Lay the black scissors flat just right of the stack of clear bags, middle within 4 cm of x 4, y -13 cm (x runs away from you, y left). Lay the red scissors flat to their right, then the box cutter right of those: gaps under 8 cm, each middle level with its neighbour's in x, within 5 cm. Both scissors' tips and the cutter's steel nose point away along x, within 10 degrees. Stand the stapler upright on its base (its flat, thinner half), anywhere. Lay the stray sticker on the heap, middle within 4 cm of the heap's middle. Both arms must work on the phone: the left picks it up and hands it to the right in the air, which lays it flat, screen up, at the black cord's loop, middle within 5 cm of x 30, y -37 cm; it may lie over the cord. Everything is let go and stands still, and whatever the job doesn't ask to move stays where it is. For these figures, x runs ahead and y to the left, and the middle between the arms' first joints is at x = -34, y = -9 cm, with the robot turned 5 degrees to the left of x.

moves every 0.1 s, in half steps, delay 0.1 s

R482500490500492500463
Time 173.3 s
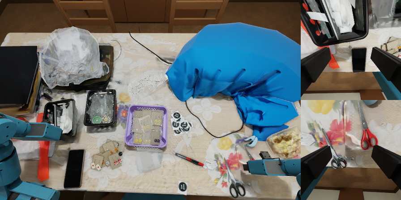C566 R602673250496600500600504497072e607654201 L397658279500600501600500498073e390639231

R463500486501486498463
R439504474501476496475e497504489
R423506465501468496491e500506485
R438518470501472496500
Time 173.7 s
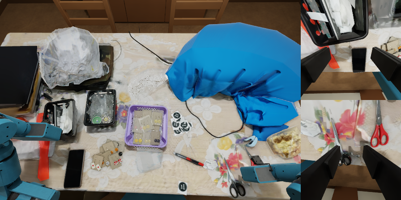C566 R591674244499600499599501514037e606655199 L397658279500600501600500498073e390639231

R450528480501478498500
R472528489501490498500
R492526499e542498488
R499514502e542494499
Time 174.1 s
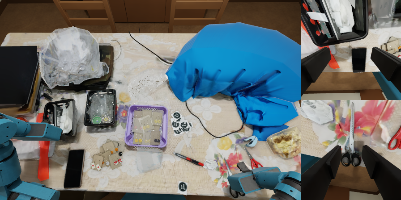C566 R583680241500600499597501524036e606657195 L397658279500600501600500498073e390639231

R506502502
R497498503
R497496503
R497496503
R496498505
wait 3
R499516502
R498534506500504500500
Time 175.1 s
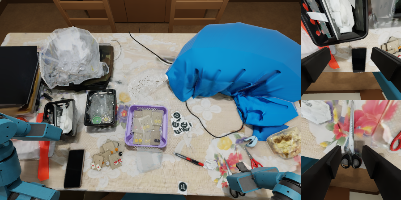C566 R584681242500600500597500523036e611656194 L397658279500600501600500498073e390639231

R501538503
R503536499e529500482
R503528499e531498489
R505520497
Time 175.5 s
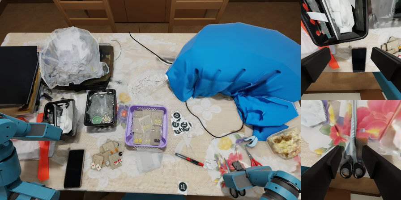C566 R584689242500600500598500522036e614657191 L397658279500600501600500498073e390639231

R501510498500500500463
R500504500500500500463
R500500500500500500476
R500500500500500500482
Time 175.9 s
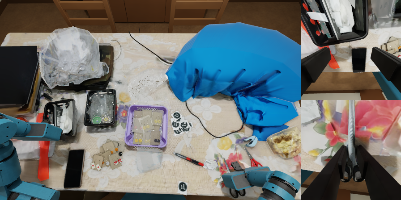C566 R584690242500600500598500522018e615657191 L397658279500600501600500498073e390639231

R500500500500500500482
R500500500500500500482
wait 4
R495476503
R491454503
R441458515502508501490
R396472523502516501490
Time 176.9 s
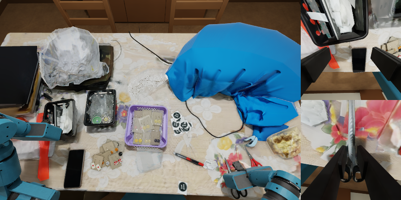C566 R579684243500600500598500518018e609656196 L397658279500600501600500498073e390639231

R374484527499516502490
R371490528499518502490
R369492528500518500490
R370494526500518500490
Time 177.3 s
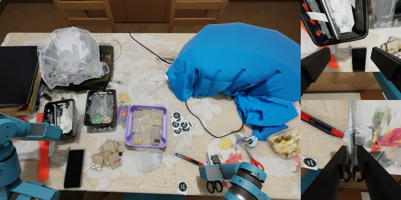C566 R553682249500600500600500504018e589652204 L397658279500600501600500498073e390639231

R372494526500518500490e423464536
R371492524500516500490e430458541
R389502525500514500490
R398512522500514500490
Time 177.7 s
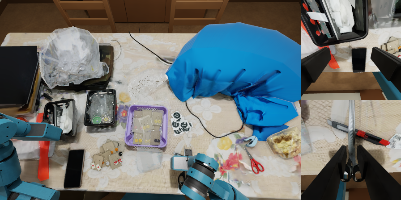C566 R527681254500600499600500491018e573646210 L397658279500600501600500498073e390639231

R436528511500510500490
R467540504e511494512
R491536501e532496519
R505524504
